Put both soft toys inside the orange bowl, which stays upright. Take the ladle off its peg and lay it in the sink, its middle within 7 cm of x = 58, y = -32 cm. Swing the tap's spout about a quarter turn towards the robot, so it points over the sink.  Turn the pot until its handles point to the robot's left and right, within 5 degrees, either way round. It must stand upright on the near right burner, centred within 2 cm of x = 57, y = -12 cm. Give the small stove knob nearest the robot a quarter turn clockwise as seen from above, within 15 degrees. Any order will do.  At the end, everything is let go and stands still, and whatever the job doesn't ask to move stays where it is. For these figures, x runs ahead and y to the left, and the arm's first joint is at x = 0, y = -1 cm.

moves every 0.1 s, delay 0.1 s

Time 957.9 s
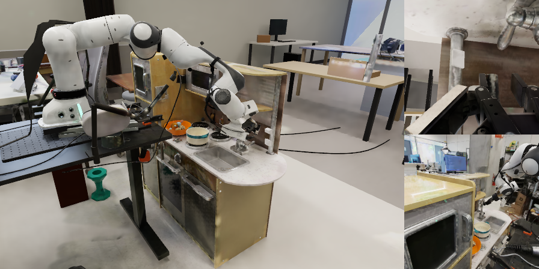C523 R561630562549568554425501567034e434523556

R508504500
R506504498
R504504497498501502500
R504503496498501502500
R504502496498501502500
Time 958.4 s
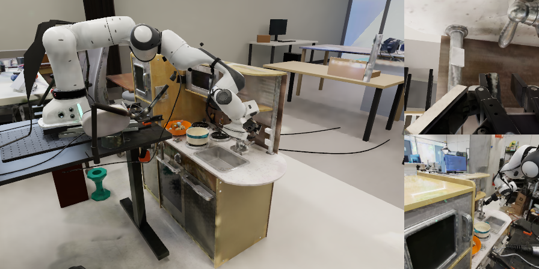C523 R562631563549568554426500567034e434525556

R503502497
R503501498
R501501498
hold
hold
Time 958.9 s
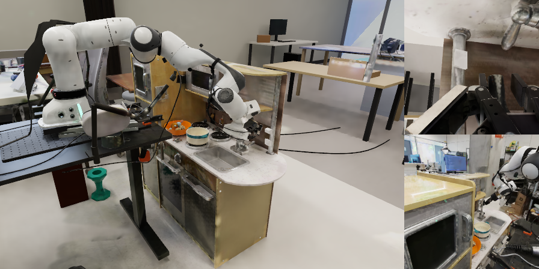C523 R563631563548570553426500567034e434527555

hold
hold
hold
hold
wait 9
R500499501501500500466
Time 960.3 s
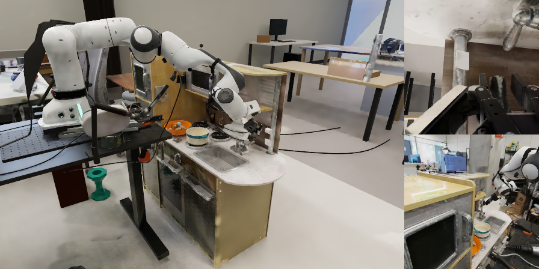C523 R563632562549570552426500568034e434527555

R500499501501500500466
R497499497500501501469
R494499494499503501479
R490499492499504502481
R486499488498505502481
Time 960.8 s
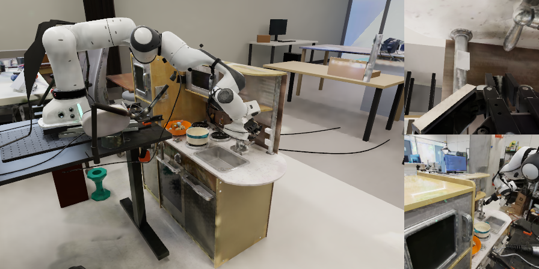C523 R563632562549570552427501568019e434527555

R482500485498506503481
R478500484497507503490
R475500484497508504490
R472500484496508504490
R469500486496508504490
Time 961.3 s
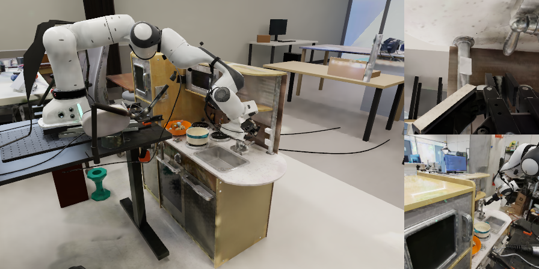C523 R560632558550572548431500572019e433522557

R467500487496508504490
R464500490496507504490
R462500492496507504490
R461501496496507504490
R460501499496506504490
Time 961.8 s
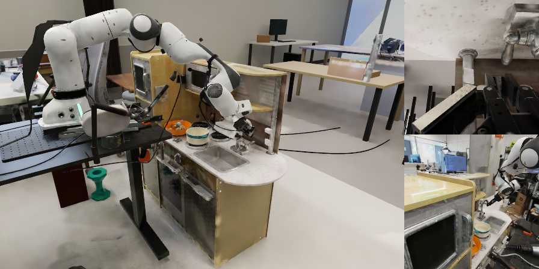C523 R554631554551575541438499579019e432515561

R460501503496505504490
R460501506497505504490
R460501510497504504490
R462501513498504504490
R467501514498502503490
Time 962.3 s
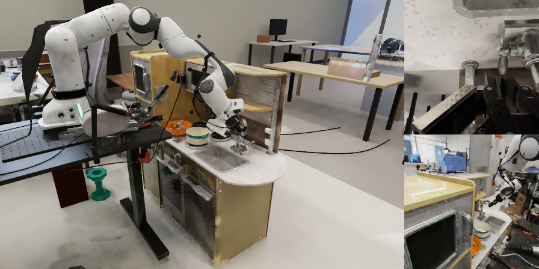C523 R546631552552579533446501584019e431509566

R470501516499502503490
R473501518
R474501519500501502490
R477501519
R477501520500500502514
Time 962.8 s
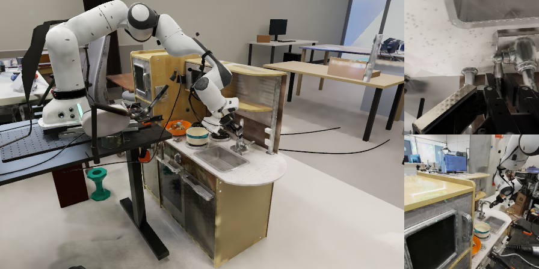C523 R541631553552581529450501587018e429505569

R477501521500500502500
R477501522500500503500
R482499516
R488495505499502501494
R493493496499503500494
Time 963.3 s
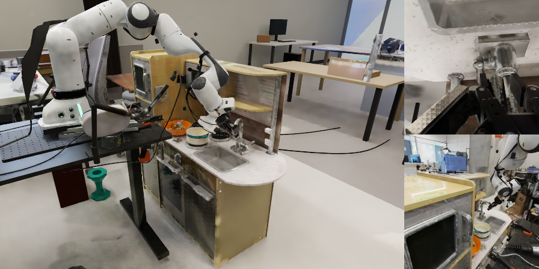C523 R536633560549582530449500586032e427503572

R495493493499503500500
R495493492500503500500
R495493492499503500500
R496494494
R497495496
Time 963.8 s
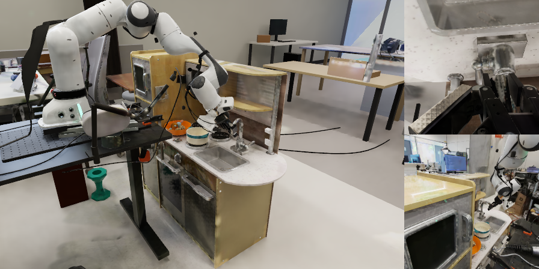C523 R535633559549582529450500586026e427502572

R499497499
hold
R500501502
R500502502
R500502501
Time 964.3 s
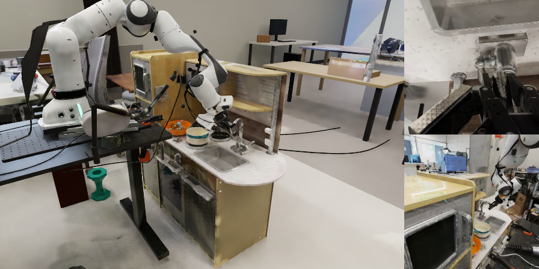C523 R535631558549582528451500587026e427500572

hold
R501502499
R501501499
R501501499
R501501499
R501501499
R501501499
R501501499
R501501499
R501501499
R501501499
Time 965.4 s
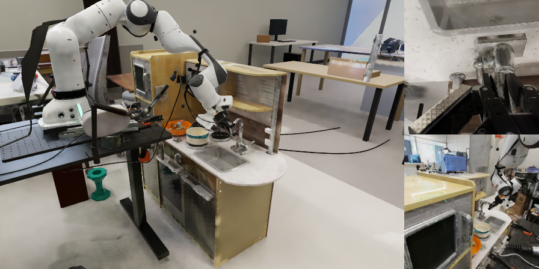C523 R535631559549582528451500587026e426501573

R501501499
R501501499
R501501499
R501501499500500500519
R502501499500500499519
R492496494499503503530
R484492490498505506521
R483492491498505506512
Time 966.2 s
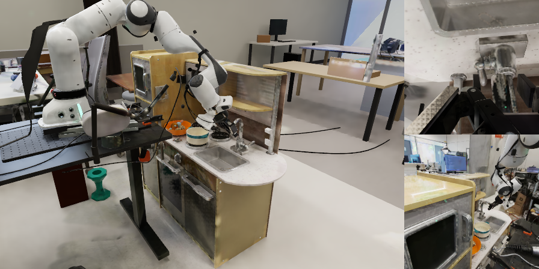C523 R534632557549583527451501587052e426500573

R478488492498506507522
R475485494498506508519
R473484495498506509516
R474484497498506508507
R476485498499505507500
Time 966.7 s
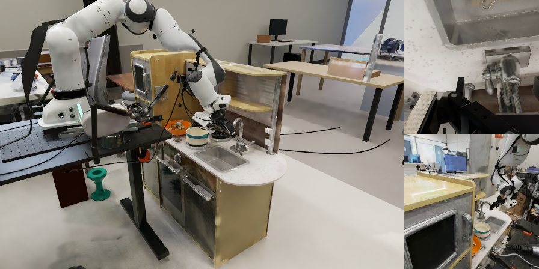C523 R530630553546587520456502590079e425498574

R480487500500504506500
R482488500500504506508
R483489499500504505508
R483489499500504505506
R482489499499504505500
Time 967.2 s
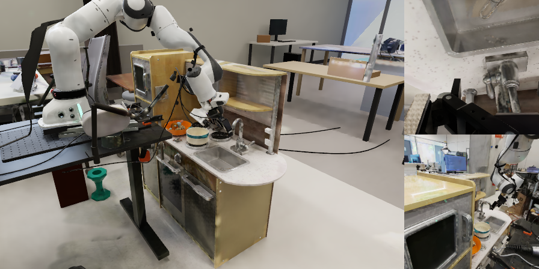C523 R526628551543589517460502591087e423494575

R484489500500504505500
R486490502500503504500
R488491503500502504500
R490492503500502503500
R491492503501502503500
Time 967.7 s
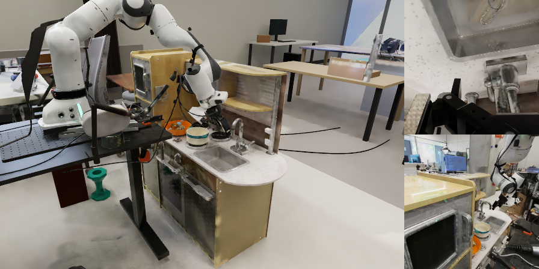C523 R524627550541590515461502592087e422493575

R491492503501502502500
R493493503
R495494503
R497497502
hold
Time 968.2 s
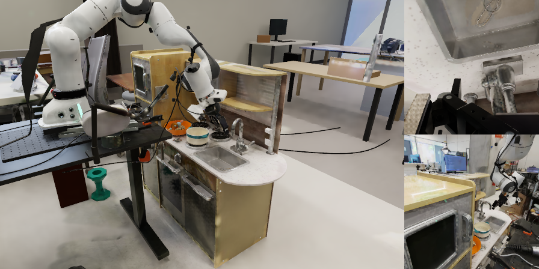C523 R522626551539591515463500593087e421491576

R500500498
R501501497
R502500497
R502500497
R502500497
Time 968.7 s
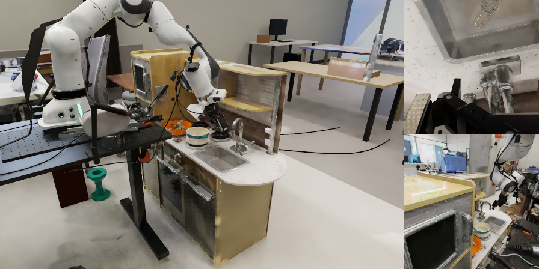C523 R521625552539591516463500593087e421490576

R501500497
R502500497
R502500497
R502500497
R502500497
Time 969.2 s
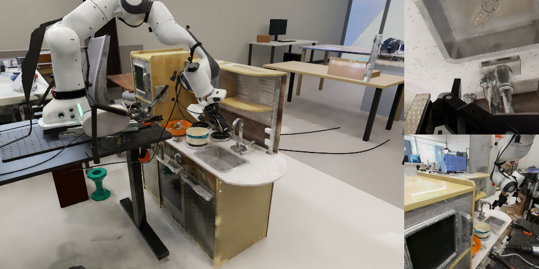C523 R521625552539591516463500593087e421490576

R502500497
R502500497
R502500497
R502500497
R502500498
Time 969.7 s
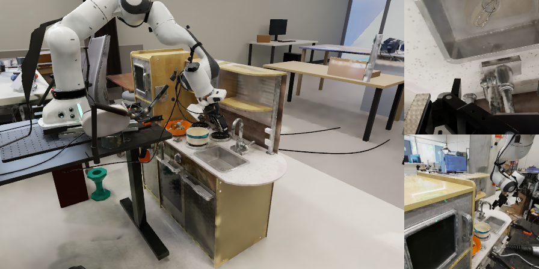C523 R521625552539591515463500593087e421490576

done
